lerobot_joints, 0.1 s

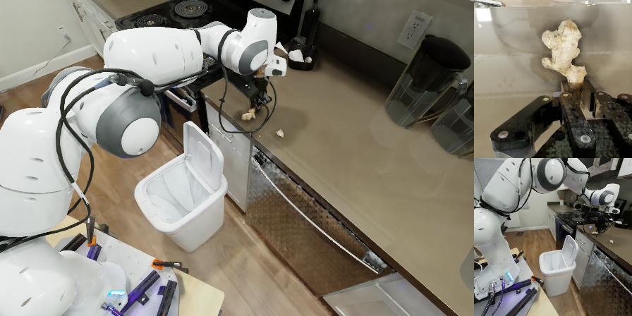R joints -13 44 -4 -69 3 115 11, 729 -202 19, 0 0 -100, 46 89 0, 21. Camera 81 -402 679, 51 22 -83, 39 -92 0
{"j1.pos": -12.9, "j2.pos": 44.4, "j3.pos": -3.8, "j4.pos": -69.4, "j5.pos": 3.3, "j6.pos": 114.9, "j7.pos": 11.2, "grip.pos": 24}

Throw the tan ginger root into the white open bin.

{"j1.pos": -12.1, "j2.pos": 37.9, "j3.pos": -3.8, "j4.pos": -73.0, "j5.pos": 3.3, "j6.pos": 111.7, "j7.pos": 12.3, "grip.pos": 0}
